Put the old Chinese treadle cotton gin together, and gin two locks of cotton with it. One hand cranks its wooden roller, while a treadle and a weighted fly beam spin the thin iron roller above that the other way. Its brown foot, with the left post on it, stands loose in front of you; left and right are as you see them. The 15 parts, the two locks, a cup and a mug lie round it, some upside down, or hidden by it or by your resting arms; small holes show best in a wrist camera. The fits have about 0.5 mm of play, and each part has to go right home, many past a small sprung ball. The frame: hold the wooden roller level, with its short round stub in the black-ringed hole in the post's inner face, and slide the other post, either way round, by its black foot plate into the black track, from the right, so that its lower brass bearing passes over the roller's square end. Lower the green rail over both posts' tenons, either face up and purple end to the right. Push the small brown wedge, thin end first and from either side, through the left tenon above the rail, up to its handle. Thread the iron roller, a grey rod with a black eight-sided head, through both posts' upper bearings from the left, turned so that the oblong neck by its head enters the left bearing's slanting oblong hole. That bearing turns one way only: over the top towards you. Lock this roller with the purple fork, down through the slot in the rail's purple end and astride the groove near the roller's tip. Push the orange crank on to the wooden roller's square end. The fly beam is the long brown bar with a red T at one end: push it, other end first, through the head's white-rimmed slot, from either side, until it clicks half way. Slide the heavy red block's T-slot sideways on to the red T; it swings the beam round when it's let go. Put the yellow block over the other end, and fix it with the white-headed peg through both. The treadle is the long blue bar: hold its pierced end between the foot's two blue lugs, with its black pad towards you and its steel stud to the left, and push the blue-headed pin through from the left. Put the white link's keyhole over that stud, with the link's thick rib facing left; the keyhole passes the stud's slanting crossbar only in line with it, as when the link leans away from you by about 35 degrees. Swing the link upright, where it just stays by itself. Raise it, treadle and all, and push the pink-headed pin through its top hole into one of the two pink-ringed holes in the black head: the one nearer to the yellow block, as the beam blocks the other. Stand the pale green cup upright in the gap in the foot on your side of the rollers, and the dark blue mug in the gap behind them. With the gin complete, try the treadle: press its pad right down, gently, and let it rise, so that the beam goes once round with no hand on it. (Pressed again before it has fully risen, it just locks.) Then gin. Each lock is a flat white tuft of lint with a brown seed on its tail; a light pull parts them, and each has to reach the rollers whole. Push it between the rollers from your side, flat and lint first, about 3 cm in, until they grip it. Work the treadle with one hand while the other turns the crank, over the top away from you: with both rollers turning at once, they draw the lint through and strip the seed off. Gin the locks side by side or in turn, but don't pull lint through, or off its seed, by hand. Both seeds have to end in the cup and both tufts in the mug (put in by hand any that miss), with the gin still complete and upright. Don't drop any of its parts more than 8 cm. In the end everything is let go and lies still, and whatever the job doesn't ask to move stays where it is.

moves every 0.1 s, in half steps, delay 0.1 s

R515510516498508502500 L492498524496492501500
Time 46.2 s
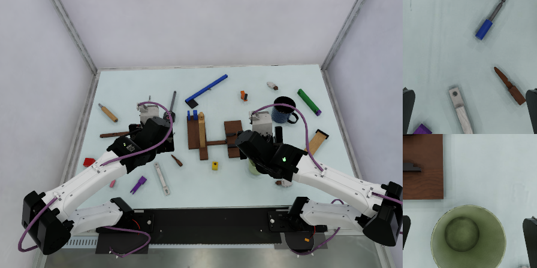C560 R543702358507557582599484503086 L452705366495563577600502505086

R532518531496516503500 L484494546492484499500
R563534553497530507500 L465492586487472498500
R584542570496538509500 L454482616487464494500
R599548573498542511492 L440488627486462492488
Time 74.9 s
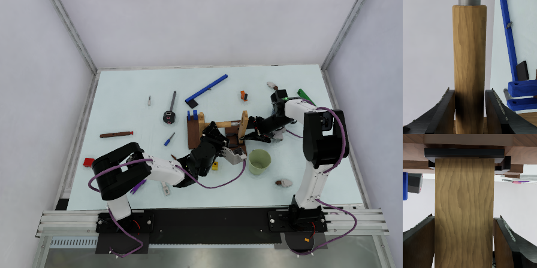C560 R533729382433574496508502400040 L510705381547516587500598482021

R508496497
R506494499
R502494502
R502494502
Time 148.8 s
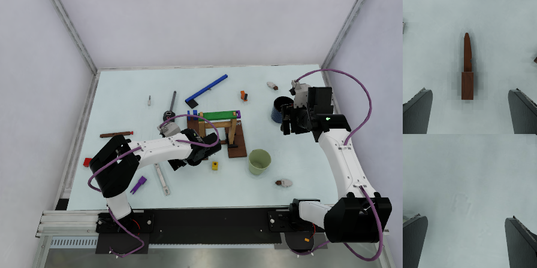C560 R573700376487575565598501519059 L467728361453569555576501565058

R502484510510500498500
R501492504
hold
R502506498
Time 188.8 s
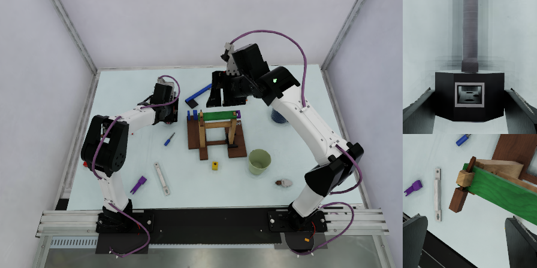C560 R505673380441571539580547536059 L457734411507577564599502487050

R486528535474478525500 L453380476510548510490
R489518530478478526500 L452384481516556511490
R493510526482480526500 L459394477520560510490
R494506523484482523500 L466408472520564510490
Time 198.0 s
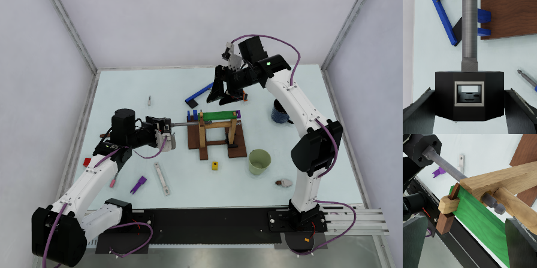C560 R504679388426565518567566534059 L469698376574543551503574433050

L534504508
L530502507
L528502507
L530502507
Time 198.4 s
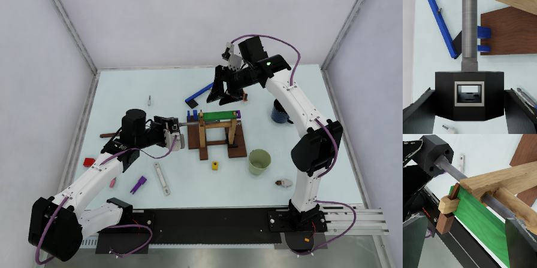C560 R504679388426565518567566534059 L475698376574543552504574433050

L521502506
L517500505
L515500505
L520500507
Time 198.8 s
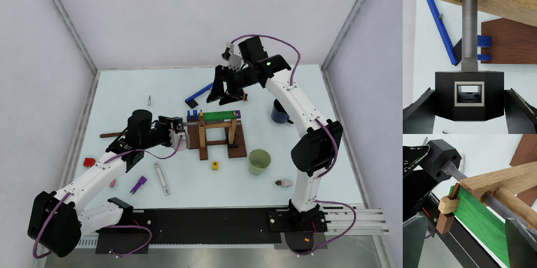C560 R504679388426565518567566534059 L478698377574542552505574433050

L520500507
L519500505
L517500505
L511500504
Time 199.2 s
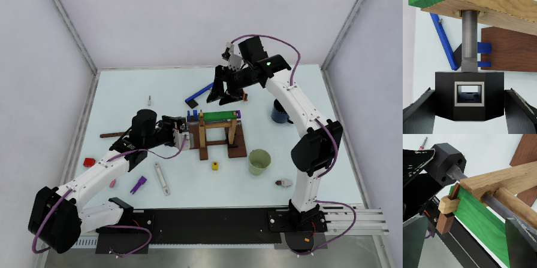C560 R504679388426565518567566534059 L481698377574543552505574433050

L507500505
L503500504
L503500504
L503500504
L503500504
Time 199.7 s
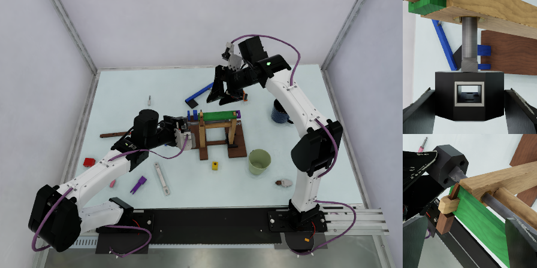C560 R504679388426565518567566534059 L482698377574543552505574433050

hold
hold
L496502503
L496502503
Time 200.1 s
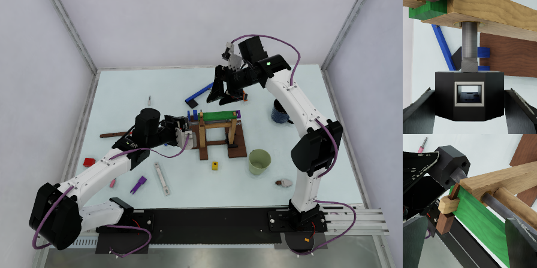C560 R504679388426565518567566534059 L483698377574544552504573432050

L496502501
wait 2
L500500502500502498490
L505500503
L507500503
L508500501
L504500501
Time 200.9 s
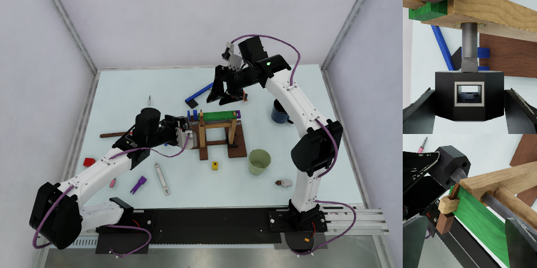C560 R504679388426565518567566534059 L483698377574544551504573432050

hold
hold
hold
hold
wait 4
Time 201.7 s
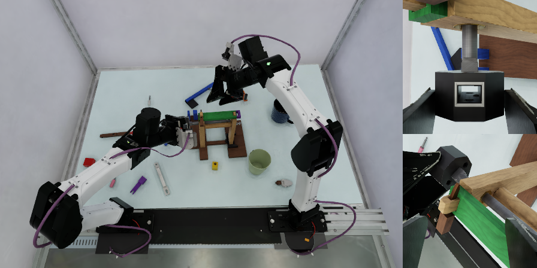C560 R504679388426565518567566534059 L484698377574544551504573432050

hold
L506500501
L512500500
L514498501
L514498501
L512498500
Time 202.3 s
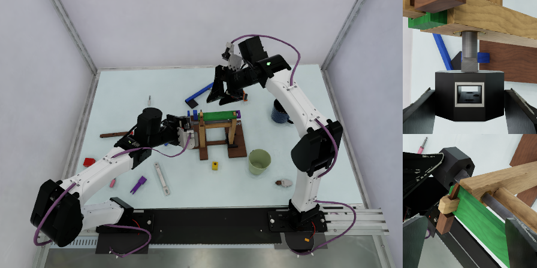C560 R504679388426565518567566534059 L486698378575543551504573432050

L512498500
L510498500
L508498501
L506498501
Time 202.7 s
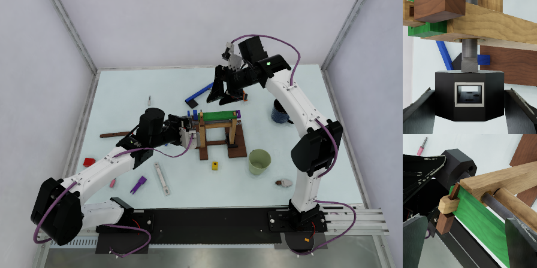C560 R504679388426565518567566534059 L486698378574543551504574432050

L506498501
L506498501
L504498501
hold
hold
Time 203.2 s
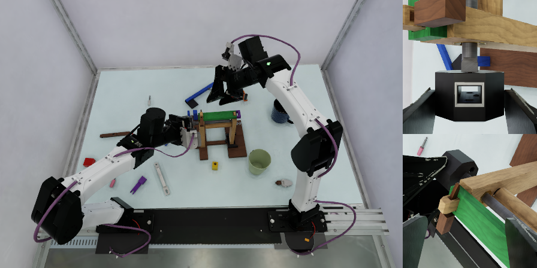C560 R504679388426565518567566534059 L487698378574544551504573432050

hold
L504498499
L508496501
L514496499
L516496499500502500490
L516496501
L516496501
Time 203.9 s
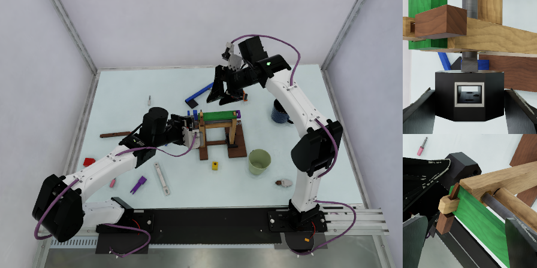C560 R504679388426565518567566534059 L489698378574544551504573431050

L518496501
L518496501
L518494499504502497490
L522492496504506497490
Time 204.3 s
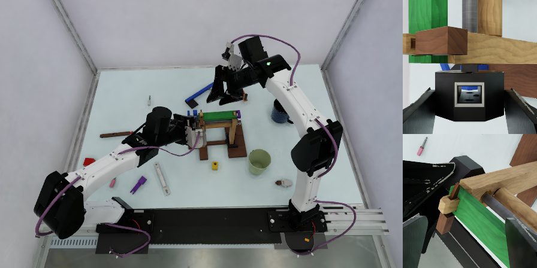C560 R504679388426565518567566534059 L491698378574544551504572431050

L522490496505508495490
L520490496503508495490
L511490496503506495490
L511490496503506495490
